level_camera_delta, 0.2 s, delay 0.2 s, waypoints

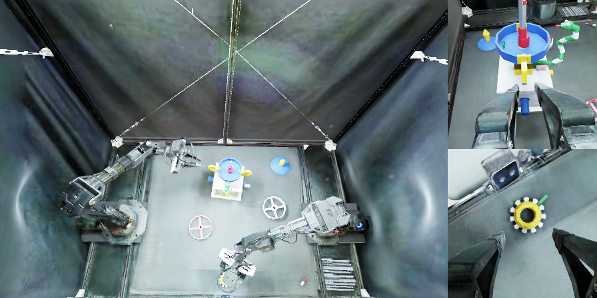R 66 1164 11, -25 86 -44, -88 0 48, 54. L -74 987 440, 92 38 -12, -12 -2 -99, 17. Camera 1236, 3 89 46, 100 -3 0

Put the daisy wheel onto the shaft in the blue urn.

R486534485500500499501 L501500500501500500499
